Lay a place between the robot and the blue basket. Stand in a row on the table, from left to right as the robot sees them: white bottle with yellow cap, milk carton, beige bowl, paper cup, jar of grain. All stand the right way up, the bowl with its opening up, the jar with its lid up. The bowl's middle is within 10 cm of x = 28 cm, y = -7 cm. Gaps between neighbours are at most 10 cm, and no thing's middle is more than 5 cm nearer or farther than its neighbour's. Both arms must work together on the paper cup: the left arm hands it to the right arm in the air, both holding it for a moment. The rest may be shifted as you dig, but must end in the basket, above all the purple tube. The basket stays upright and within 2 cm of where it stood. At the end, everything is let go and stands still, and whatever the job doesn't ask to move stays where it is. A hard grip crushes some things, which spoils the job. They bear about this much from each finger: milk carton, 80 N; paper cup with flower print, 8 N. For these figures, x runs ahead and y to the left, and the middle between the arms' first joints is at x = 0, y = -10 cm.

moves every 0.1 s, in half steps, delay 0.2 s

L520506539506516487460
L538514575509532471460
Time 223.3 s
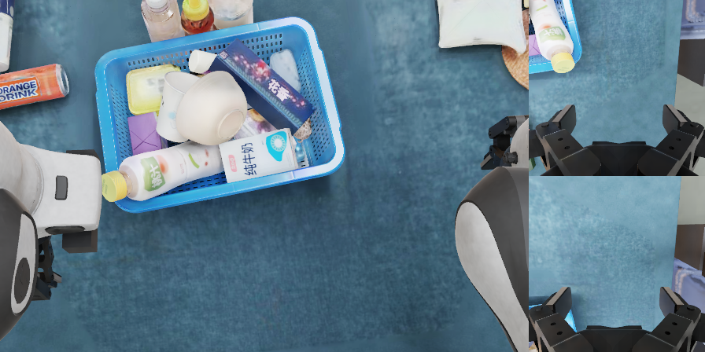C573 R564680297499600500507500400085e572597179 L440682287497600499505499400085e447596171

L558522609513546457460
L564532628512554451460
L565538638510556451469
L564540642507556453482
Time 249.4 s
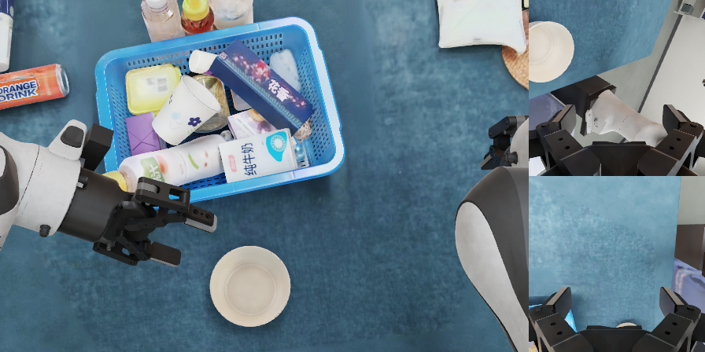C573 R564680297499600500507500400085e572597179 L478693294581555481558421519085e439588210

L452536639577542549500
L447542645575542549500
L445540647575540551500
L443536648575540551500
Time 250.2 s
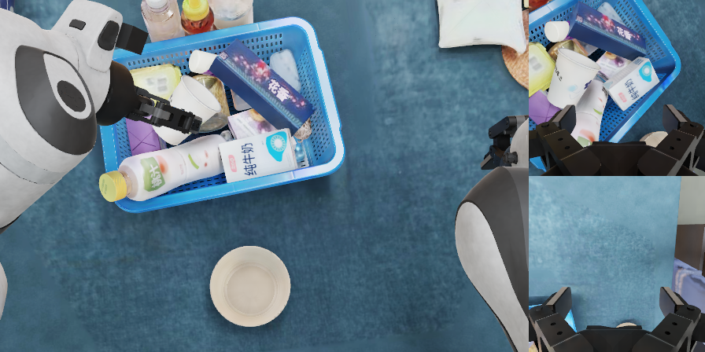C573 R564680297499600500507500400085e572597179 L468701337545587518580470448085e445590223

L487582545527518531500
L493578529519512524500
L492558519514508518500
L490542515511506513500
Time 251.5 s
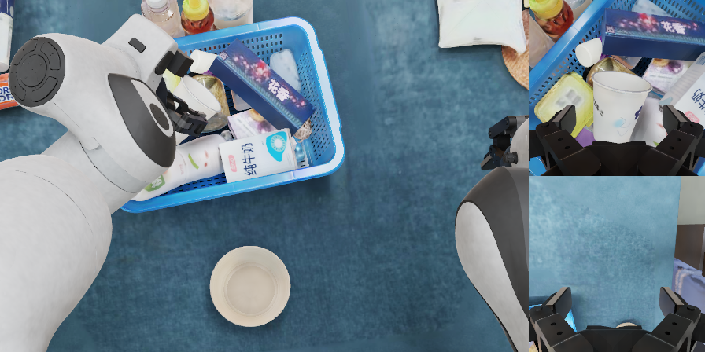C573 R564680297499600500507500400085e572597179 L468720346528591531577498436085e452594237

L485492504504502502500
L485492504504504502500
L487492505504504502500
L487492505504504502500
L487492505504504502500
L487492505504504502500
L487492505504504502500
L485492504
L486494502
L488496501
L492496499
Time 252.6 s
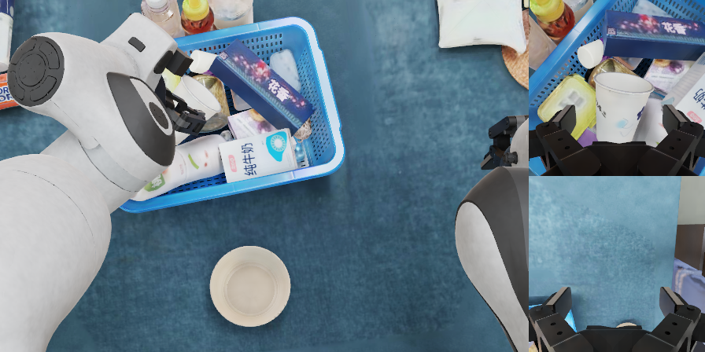C573 R564680297499600500507500400085e572597179 L467719347528591531576499435085e452594237

L494496499
L494496499
L494496499
L494496499
L494496499
L496496498
L498496498
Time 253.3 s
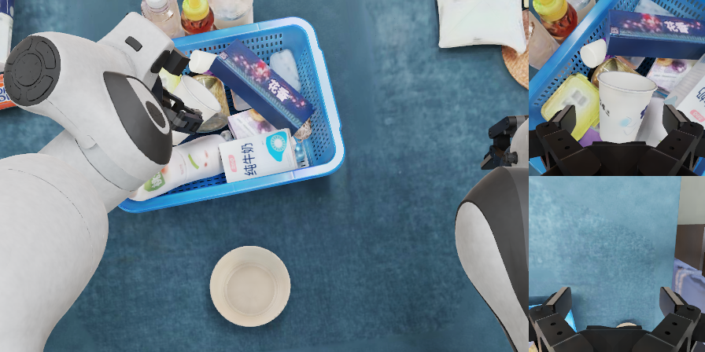C573 R564680297499600500507500400085e572597179 L466719347528591531576499435085e451594237

L500496498
L502496498
L502496496
L506506499498512496500
L510514503497524492500
L513522506495530487500
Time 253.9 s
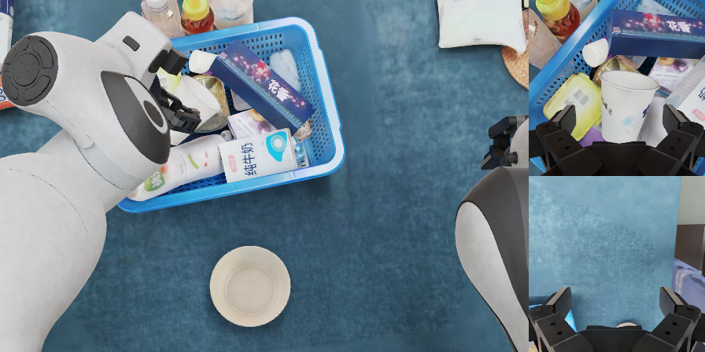C573 R564680297499600500507500400085e572597179 L466719347528591532575500434085e451594237

L515530510494532485500
L520544516493524487500
L526552519495518489500
L526548517495512491500
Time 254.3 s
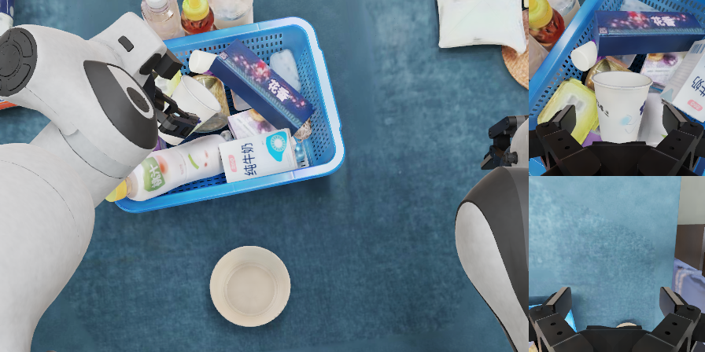C573 R564680297499600500507500400085e572597179 L466721347536590526564496423085e450595240

L526546515495506493500
L525538513496504496500
L521532512
L519528512
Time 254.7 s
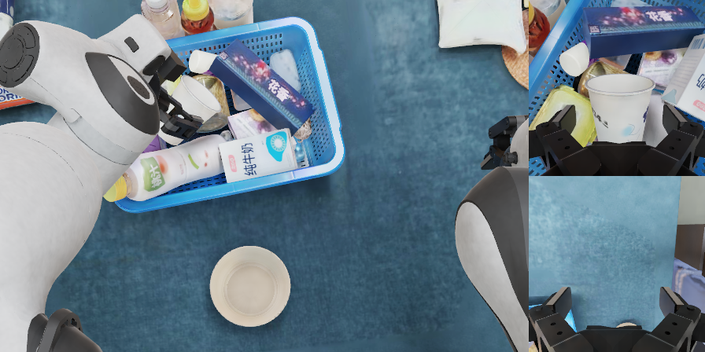C573 R564680297499600500507500400085e572597179 L469727349539589523560494420085e451598245

L515524510
L513524512
L511526511
L511528511
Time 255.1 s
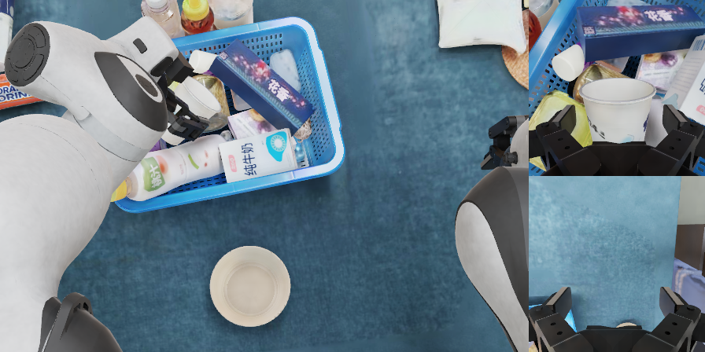C573 R564680297499600500507500400085e572597179 L471729349540589522559493420085e452600248

L509524511
L507520511
L505514511
L505512509
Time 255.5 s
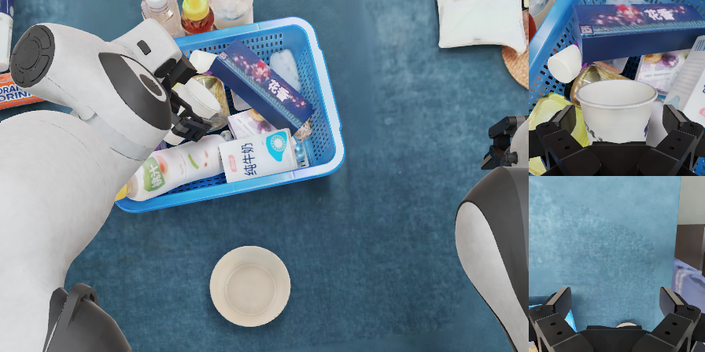C573 R564680297499600500507500400085e572597179 L472731350540589521559493420085e452600249

L505510509
L505510507
L503510506
L503510506
L503510506
L503510506
L503510506
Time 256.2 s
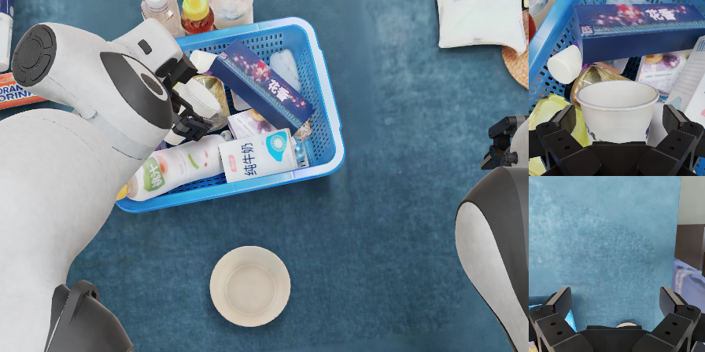C573 R564680297499600500507500400085e572597179 L472731350540589521559493420085e452601250

L504510504
L502506504
hold
hold
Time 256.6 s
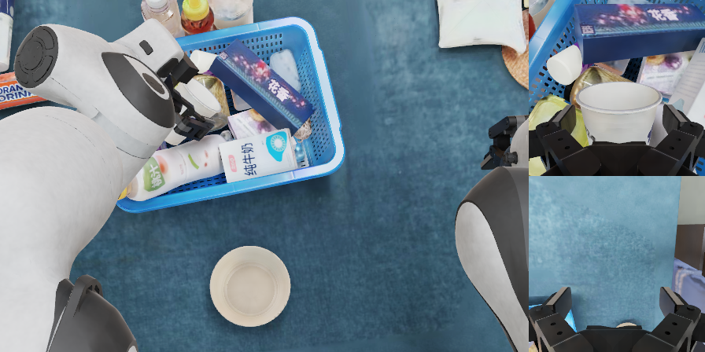C573 R564680297499600500507500400085e572597179 L472733351540589522560492420085e453601250

hold
hold
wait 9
L500498498500500500484
L500498498500500500484
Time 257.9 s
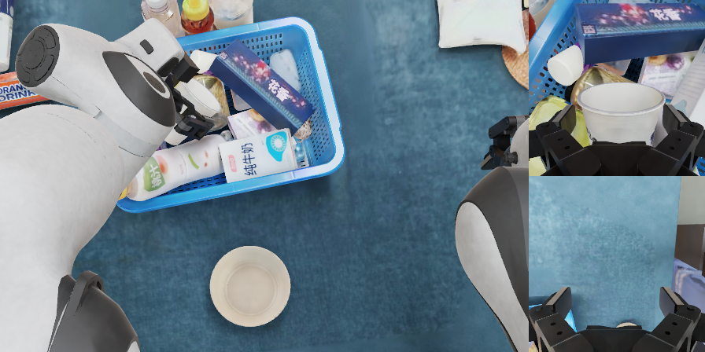C573 R564680297499600500507500400085e572597179 L472733351540589522560492420085e453602251

L500498498500500500486
hold
hold
hold
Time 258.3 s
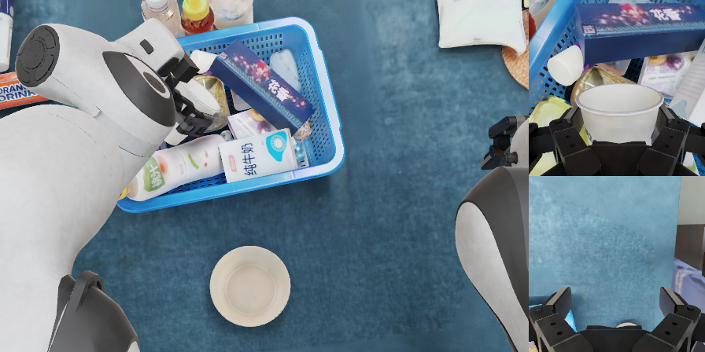C573 R564680297499600500507500400085e572597179 L472733351540589522560492420069e453602251

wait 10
L508496503
L513492508
L520466514503502492500
L528442519506506485500
L531408524511512471500
L531382526515518461500
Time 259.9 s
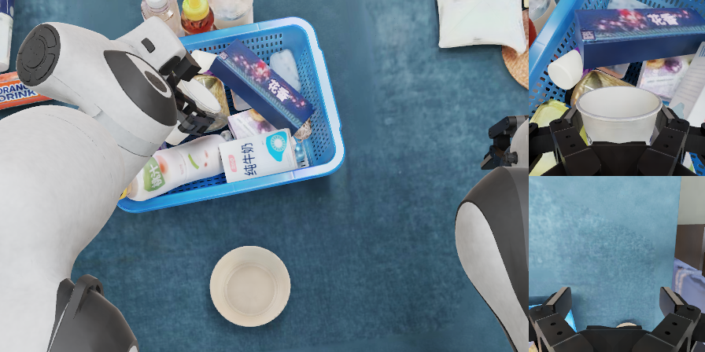C573 R564680297499600500507500400085e572597179 L474730352542588523559493420069e452601249

R475508509498500516500 L529380513519520456500
R450516518499500530500 L526386501519522454500
R426524528497500546500 L531408479519522454500
R415532539496498552500 L535428462519522456500
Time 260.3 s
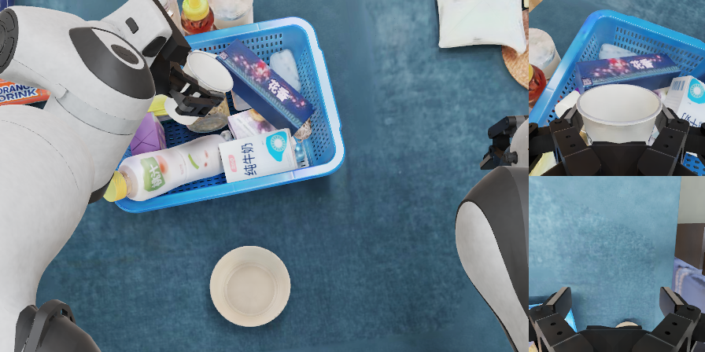C573 R562680297495600499507500400085e573596180 L479713354561575526550489414069e449597244

R412538544496498554500 L539450442519522458500
R412540546496498554500 L541462428519522458500
R412540546496500554500 L542470416517522456500
R412538546496500554500 L543472410517522456500
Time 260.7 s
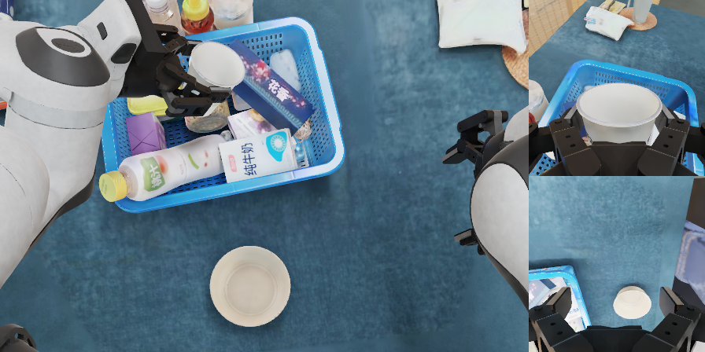C573 R550684300469595498507500400085e577594186 L485703348579557525537489408069e445595240

R414536546496500552500 L541474408519522456500
R416534547496500552500 L541474408519520456500
R416534549496500550500 L538474412519520458500
R418534551498500550500 L536474418517518460500
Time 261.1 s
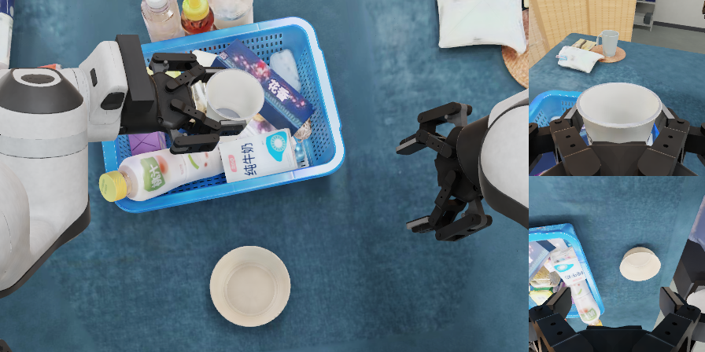C573 R537688304444583495507500400085e580591197 L491700335592535519524491403069e444594238

R421532553498500548500 L531476427516516464500
R425532556497500544500 L527478437514514465500
R434530553497500540500 L524484448511512471500
R438526549496500538500 L521488456509512473500
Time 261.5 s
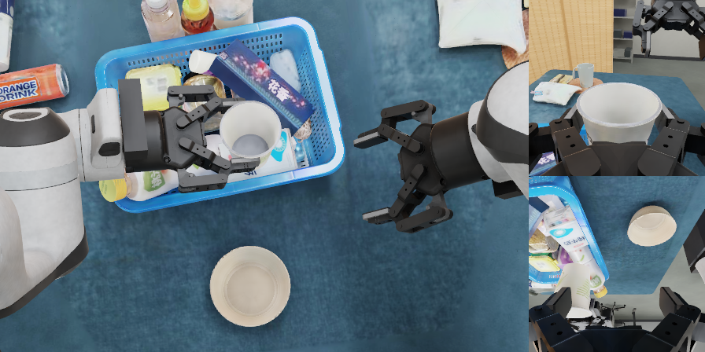C573 R524692308424565495507500400085e580589209 L497696323598516513514497401069e443594238

R449524544498500532500 L516496468506510479500
R455520541499498528500 L513500477504508480500
R461518538499498524500 L507504491502504486500
R466514534500500520500 L502506498499504490500
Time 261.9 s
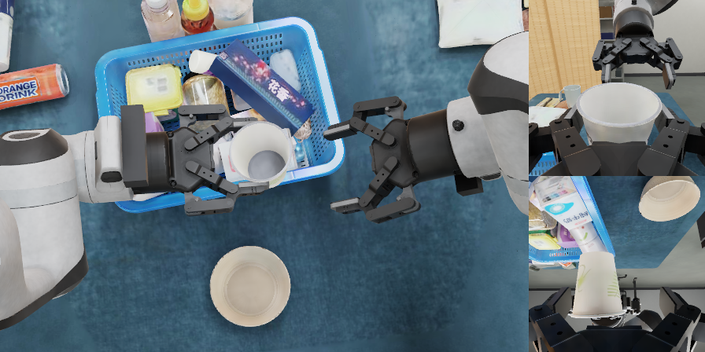C573 R516695312414550494507500400085e576588222 L500693316600505509508501400069e442594238

R478510530500500514500 L500508502497502494500
R487508525501500508500 L500508504497502494500
R494504521 L500508504497502494500
R494500519 L500508504497502494500
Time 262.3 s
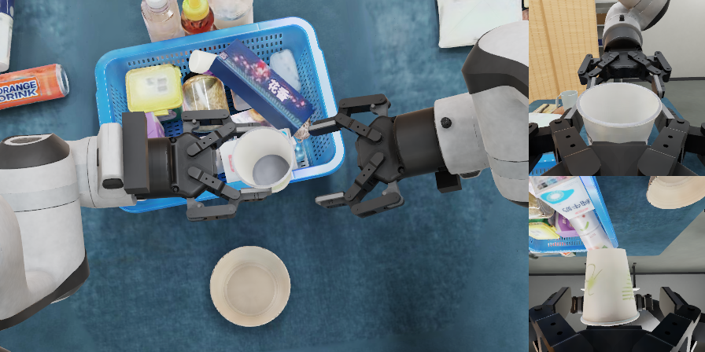C573 R513697314410544493508499400085e572589229 L500693315600503508508502400069e442595239

R494500517 L499508506497502494500
R494500515 L499508506497502494500
R494502515 L499508506497502494500
R494502515 L499508506496502496500
R494502515 L499508506
R494502515 L499508506
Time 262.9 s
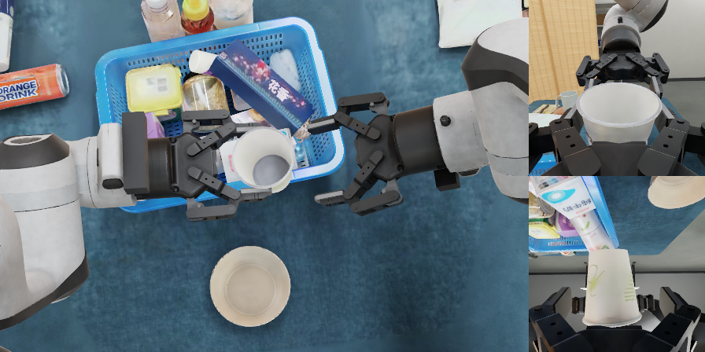C573 R513696314410544493508499400085e572589229 L500693315600503508508502400069e442595239

R494502515 L499506506
R496504514 L499504508
R497504512 L499504508
R499504508 L499504508
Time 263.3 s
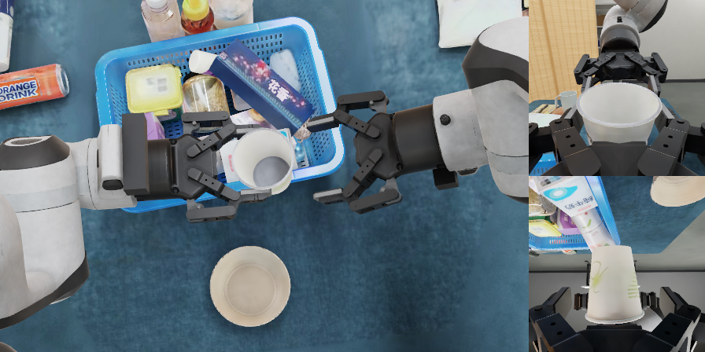C573 R512696315410543493507500400085e572589230 L500694315600502508508501400069e442595240

R500502504 L499504506
L502502504
hold
hold
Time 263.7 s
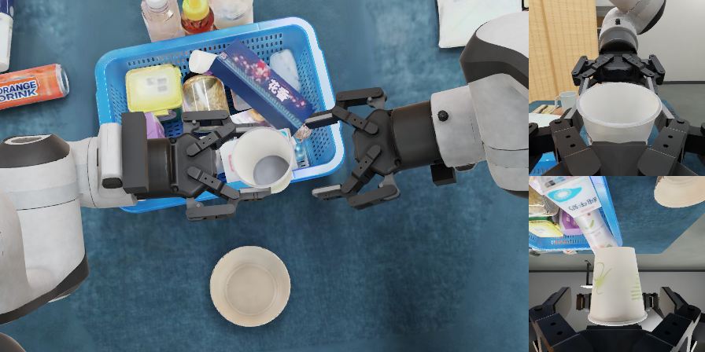C573 R512697316410543493508500400085e571589232 L500694315600501508508500400069e442596241

hold
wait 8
R476516497503500490491
R456532497506500483491
R450536496506500481491
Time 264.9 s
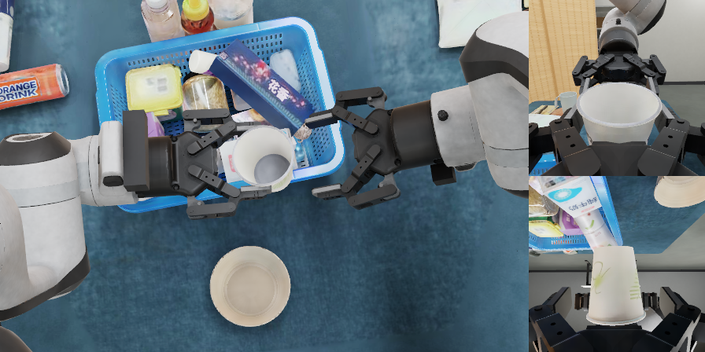C573 R512697316410543493508500400085e570589232 L500694316600501507507500400069e441596242

R444542494506500479500
R453542493505500478500
R462542494504502480500
R470538495502504486500
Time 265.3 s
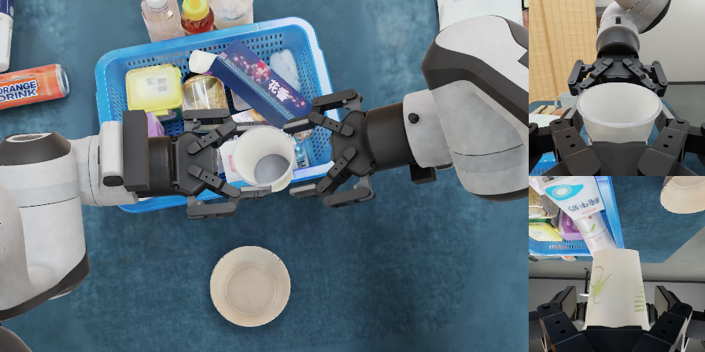C573 R504701316413550494509504400076e569589232 L500694316600501507507500400069e441596242

R476536497499504490500
R482534498499504492500
R484534500499504492500
R490530501499502492500
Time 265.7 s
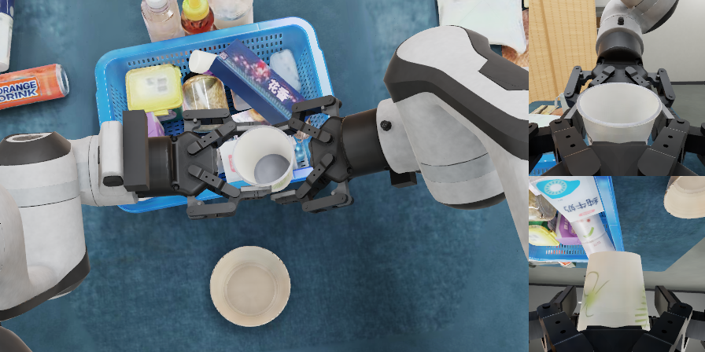C573 R499703315415553495509504400076e567590232 L500694316600501507507500400069e441596242

R488528501499502492500
R486528502501502494500
R483528504501502494500
R485528504501500494500
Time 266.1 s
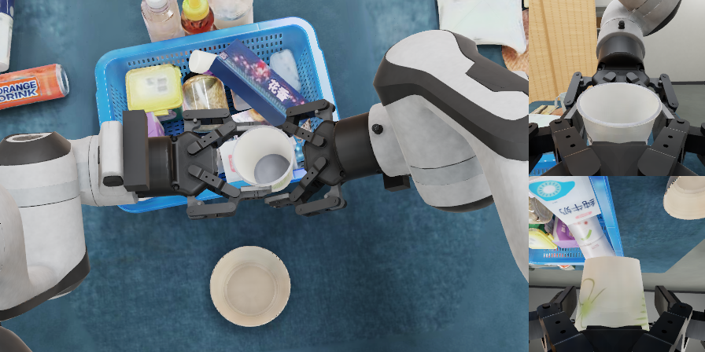C573 R498705315415553495508504400076e566590233 L500694316600501507507500400069e441596242

R491526505501500492500
R495522507503500492500
R495518509503502494500
R495518509503502494500
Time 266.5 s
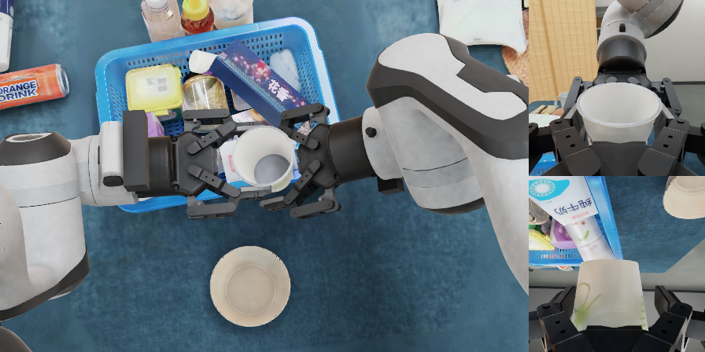C573 R497706314415553495508503400076e565590234 L500694316600501507507500400069e441596242

R495518507503500494500
R497518508503500494500
R497518508501500494500
R497518508501500494500
